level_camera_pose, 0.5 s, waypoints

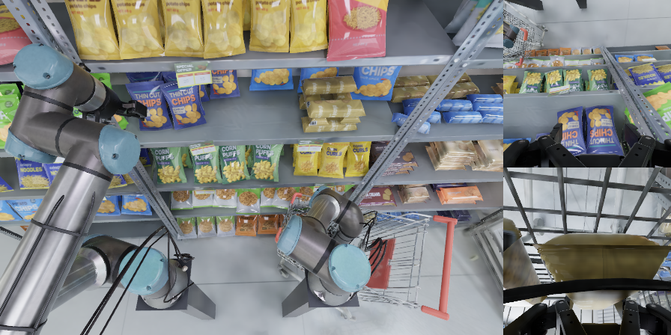R 543 1622 450, 71 67 -23, 32 -2 95, 60. L -343 569 521, 1 89 45, -100 1 1, 88. Camera 877, 1 85 53, 100 -1 0
R636905362571567477532498595060 L414642380501589545400501501088

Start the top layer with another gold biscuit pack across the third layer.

R635862365571566478531498595059
